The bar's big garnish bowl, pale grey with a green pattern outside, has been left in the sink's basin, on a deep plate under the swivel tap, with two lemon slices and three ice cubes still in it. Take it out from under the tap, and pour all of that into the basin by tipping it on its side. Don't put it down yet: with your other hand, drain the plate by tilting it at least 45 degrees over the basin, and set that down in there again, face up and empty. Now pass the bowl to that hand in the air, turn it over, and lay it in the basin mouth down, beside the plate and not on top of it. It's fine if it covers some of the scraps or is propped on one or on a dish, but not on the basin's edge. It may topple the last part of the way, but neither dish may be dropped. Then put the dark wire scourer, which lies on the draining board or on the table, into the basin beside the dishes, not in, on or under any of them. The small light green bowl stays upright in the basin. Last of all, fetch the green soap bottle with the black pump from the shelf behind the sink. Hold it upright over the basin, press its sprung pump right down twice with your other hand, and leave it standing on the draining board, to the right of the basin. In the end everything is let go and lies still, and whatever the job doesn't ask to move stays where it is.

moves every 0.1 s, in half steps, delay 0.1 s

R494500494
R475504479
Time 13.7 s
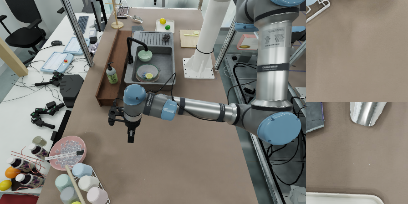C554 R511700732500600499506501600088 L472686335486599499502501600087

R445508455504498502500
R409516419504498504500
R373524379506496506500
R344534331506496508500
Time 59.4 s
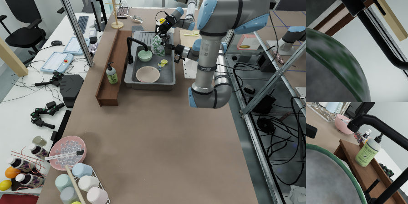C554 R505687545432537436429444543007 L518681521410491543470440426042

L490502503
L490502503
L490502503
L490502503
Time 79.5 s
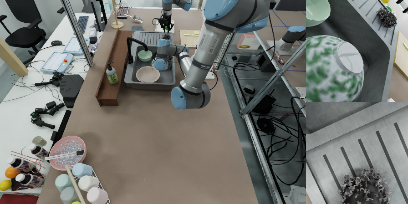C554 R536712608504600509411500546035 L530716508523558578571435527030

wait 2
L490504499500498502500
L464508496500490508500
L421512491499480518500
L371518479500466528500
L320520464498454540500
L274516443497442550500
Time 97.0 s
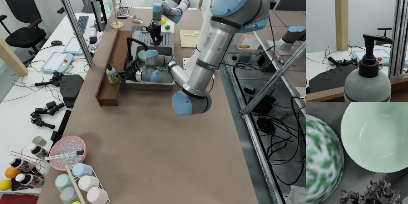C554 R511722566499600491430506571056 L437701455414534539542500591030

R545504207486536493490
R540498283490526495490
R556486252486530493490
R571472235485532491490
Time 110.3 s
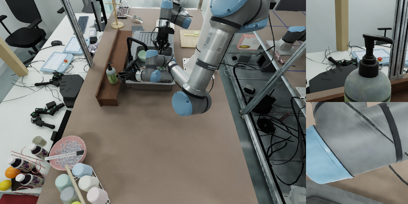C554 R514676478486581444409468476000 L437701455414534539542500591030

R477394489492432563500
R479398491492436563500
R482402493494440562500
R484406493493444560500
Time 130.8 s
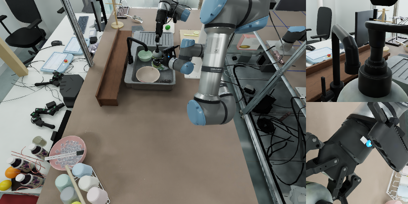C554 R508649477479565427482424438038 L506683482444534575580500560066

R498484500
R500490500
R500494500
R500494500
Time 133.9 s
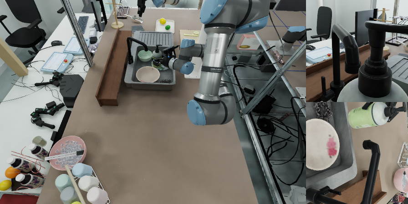C554 R477643548479565427482424438040 L506684481444534575580500560066

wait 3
L498504506
L498518530500504500490
L496540564500506500490
L494564611500512500490
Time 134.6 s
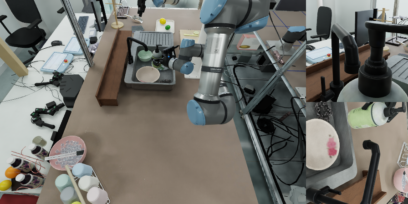C554 R477643548479564427482424438040 L506684483444534575580500560066

L493584659500516500490
L494598707500520500490
L495602751500522498490
L498578704500518498490
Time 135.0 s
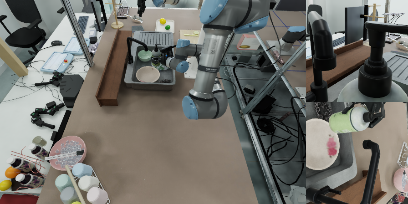C554 R477643548479564427482424438040 L505695503449534579584500554066

L501572732500520498490
L507560756500522500490
L506544708500518500490
L512532740500520500490
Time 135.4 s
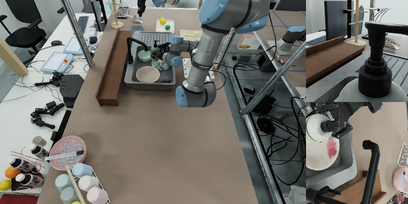C554 R477643548479564427482424438040 L505703527455535582588500548066

L517516761500522500490
L516508713500518500490
L522492735500520500490
L526476743500522500490
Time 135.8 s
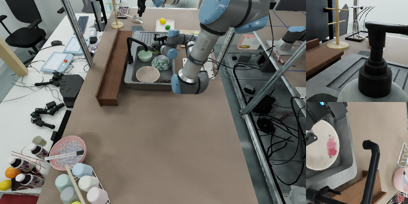C554 R477643548479564427482424438040 L506706558463535586592500540066

L531460755500522500490
L526464703500518500490
L529454691502518500490
L528450669502516500490
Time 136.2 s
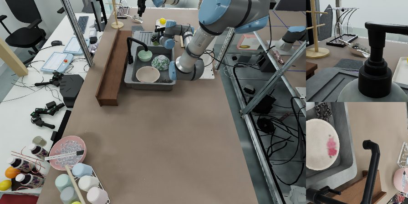C554 R477643548479565427482424438040 L509702586470535589595500532066

L529450651502514502490
L523458619502512502490
L519470581500508500490
L513482549
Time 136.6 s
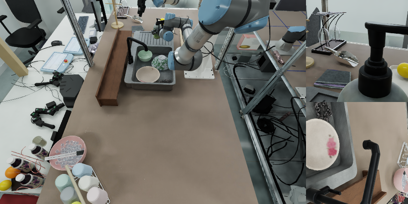C554 R477643548479565427482424438040 L511698601474534590596500527066

L508490528
L505494514
L504498508
L504498504
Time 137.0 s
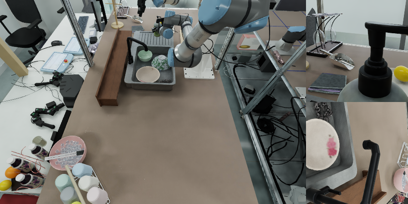C554 R477643548479564427482424438040 L512696605476534591597500526066

L502498504
L502500502
hold
hold
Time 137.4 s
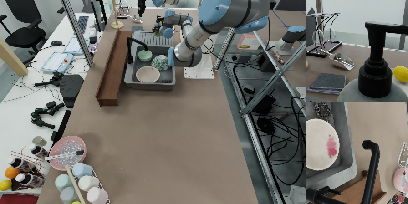C554 R477643548479564427482424438040 L513696605476534591597500526066

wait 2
L500512498
L500522498
L500532498
L498540498
L498542498
L498540498
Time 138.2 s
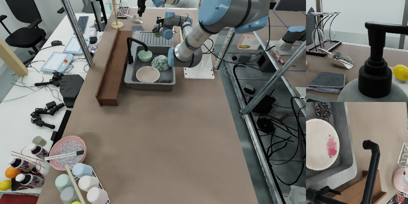C554 R477643548479564427482424438040 L513698606476534591597499525066

L498536496
L500534496
L500530496
L500528496
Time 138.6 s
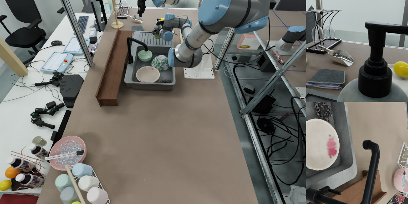C554 R477643548479564427482424438040 L513702606476534591597499525066

L498526498
L498524498
L498520498
L498518496
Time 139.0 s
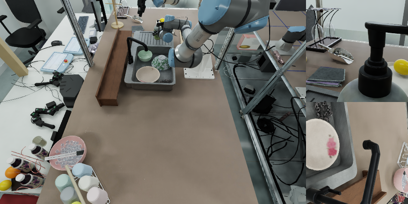C554 R477643548479564427482424438040 L513705606476534591597499525066

L500516496
L500516496
L500516496
L498514496
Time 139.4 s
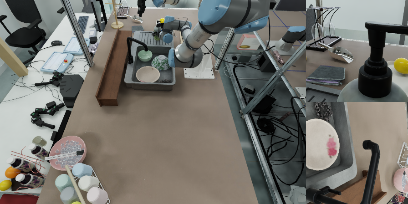C554 R477643548479564427482424438040 L513707606476534591597499525066

L498514496
L498514498
L498514498
L500512498
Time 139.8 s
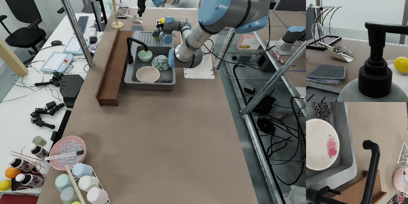C554 R477643548479564427482424438040 L513708606476534591597499525066

L500512498
L500512498
L498512498
L498512496
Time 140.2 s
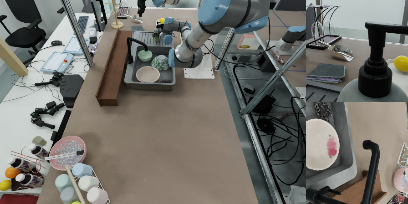C554 R477643548479564427482424438040 L513709606476534591597499525066

L498512496
L498510496
L500510496
L500508496
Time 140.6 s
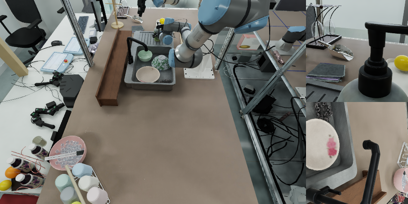C554 R477643548479564427482424438040 L513710606476534591597499525066

L500506498
L498506498
L498504498
L498504498
hold
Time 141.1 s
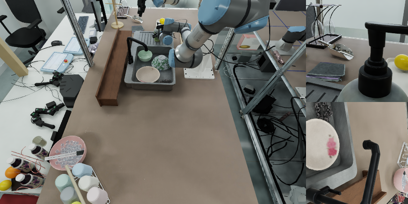C554 R477643548479564427482424438040 L513711606476534591597500525066

L500500498500500502522
L500500498500500502522
L500498498500500500522
L502496498500500500522
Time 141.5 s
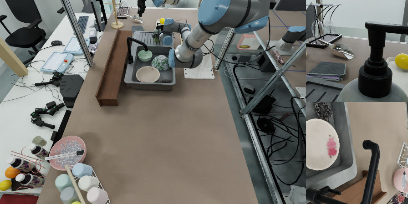C554 R477643548479564427482424438040 L513711605476534591597500526066

L503492490502500500521
L507490480500500500507
L508488469
L510486463
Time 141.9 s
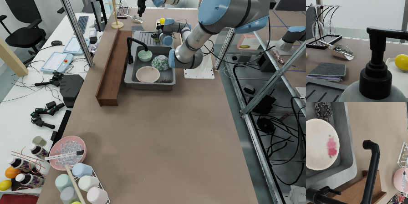C554 R477643548479565427482424438040 L513710604476534591597500526087

L512486459
L512486459
L512482459
L512478459
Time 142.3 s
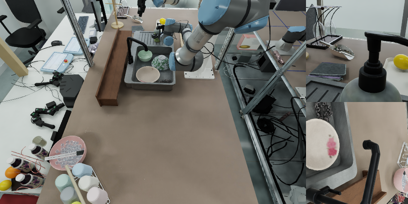C554 R477643548479565427482424438040 L514708600476534591597500526087

L512478461
L510474463
L510470465
L510466467
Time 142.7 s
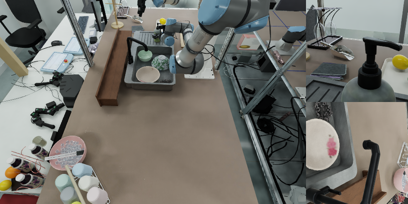C554 R477643548479565427482424438040 L515705595476534591597500526087

L508466469
L508464469
L508464471
L505472478
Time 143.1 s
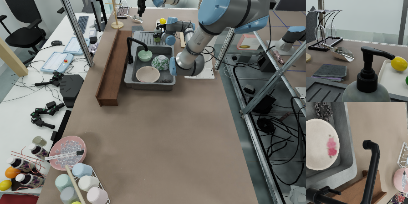C554 R477643548479565427482424438040 L517701591476534591597500526087

L503482486
L500490492
L498496496
L498498496
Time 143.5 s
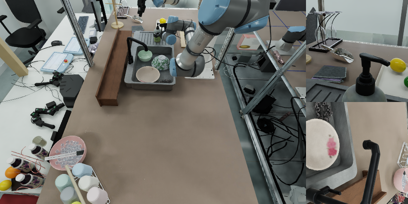C554 R477643548479565427482424438040 L517699589476534591597500526087

hold
hold
hold
hold
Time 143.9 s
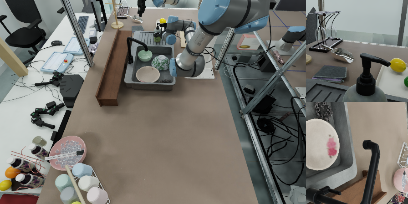C554 R477643548479565427482424438040 L517698589476534591597500526087

hold
hold
hold
hold
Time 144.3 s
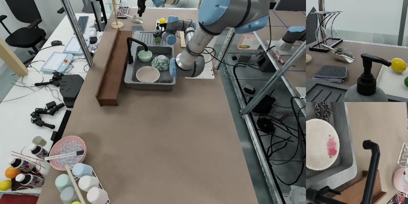C554 R477643548479565427482424438040 L517698589476534591597500526087

hold
hold
hold
hold
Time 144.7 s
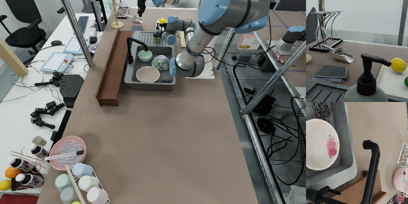C554 R477643548479565427482424438040 L517698589476534591597500526087

hold
hold
hold
hold
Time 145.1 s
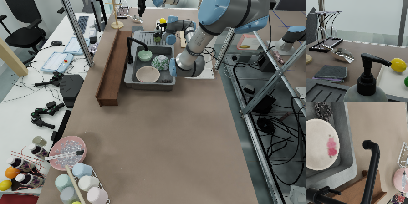C554 R477643548479565427482424438040 L517698589476534591597500526087

done
